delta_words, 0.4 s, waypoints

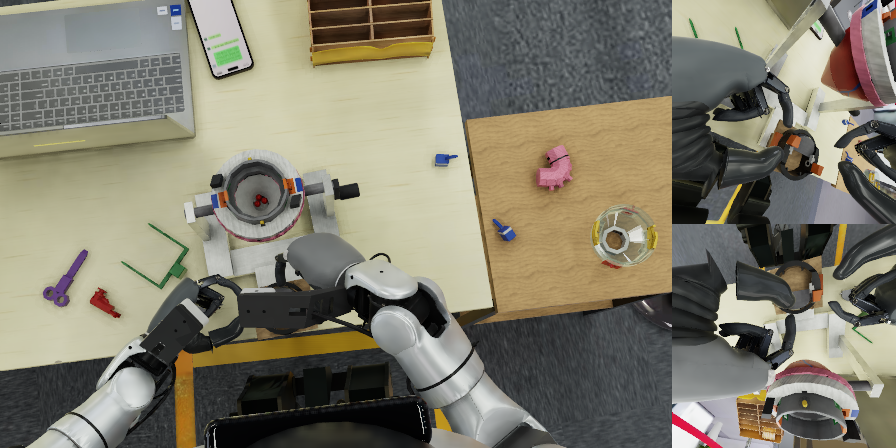R -76 1076 129, -52 82 -25, -14 21 97, 16, tips 66 98 110, 64 115 140, 46 91 76, 21 106 83, 1 113 79. L -136 1115 110, 97 23 3, 8 -20 -98, 27, tips 59 -108 100, 56 -135 124, 32 -104 59, 13 -114 66, -8 -116 61. Camera 1233, 0 98 20, 100 0 0

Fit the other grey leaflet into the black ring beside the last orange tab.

R right 22 up 11 away 8 tipnear 9 cw 9 tipleft 20 open 9t501499503i501502501m500500500 L left 11 down 13 near 4 tipnear 1 cw 4 tipleft 16 open 13t501505505i501495501
